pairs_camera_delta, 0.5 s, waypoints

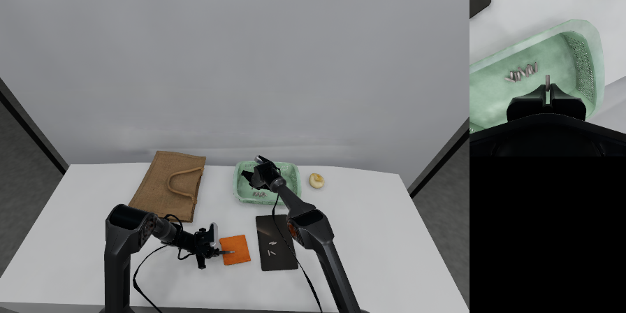R 85 123 1089, -12 34 93, -88 -48 6, 4. L -73 366 957, 63 48 61, -7 -75 66, 12. Camera 989, -2 -67 -74

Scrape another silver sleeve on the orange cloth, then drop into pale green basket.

R: position x=+9 y=+19 z=+44 rotation rx=+0.4 ry=-1.0 rz=-1.9 grip=-4 | L: grip=-12
